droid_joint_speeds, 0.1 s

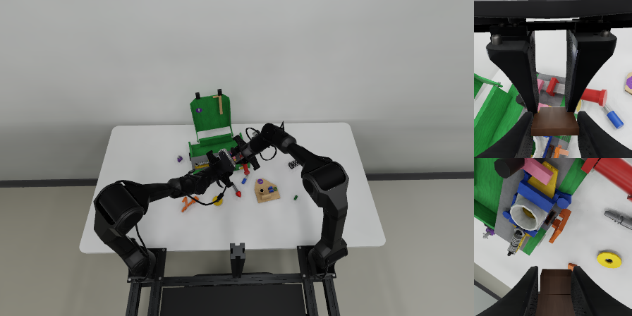R joints 26 115 -83 40 53 51, 355 -16 146, 1 58 -81, -74 -55 -40, 24. L joints -46 98 -47 -29 -15 53, 333 6 157, 65 -50 -57, -75 -54 -39, 31. Camera -126 -9 991, 50 -1 -87, -2 -100 1

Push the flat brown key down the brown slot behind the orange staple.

[0.01, 0.00, -0.01, -0.10, 0.01, 0.06, 0.61, 0.02, 0.02, -0.03, 0.04, 0.02, -0.03, 1.00]
